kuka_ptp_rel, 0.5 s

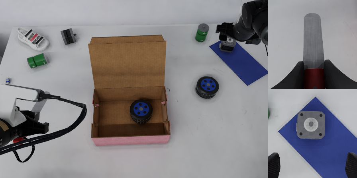R joints 2 124 -104 -11 51 20, 528 -310 109, 42 -15 -89, -24 -97 5, 67. L joints -9 50 -35 1 42 -2, 233 268 167, 60 -5 -80, -14 -99 -4, 20. Camera 5 1 706, 49 2 -87, 1 -100 -2

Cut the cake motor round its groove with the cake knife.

R: PTP_REL {A1 -0.69, A2 2.52, A3 -0.83, A4 0.03, A5 -1.79, A6 -0.45}
R: GRIP(65.7)
L: GRIP(0.0)
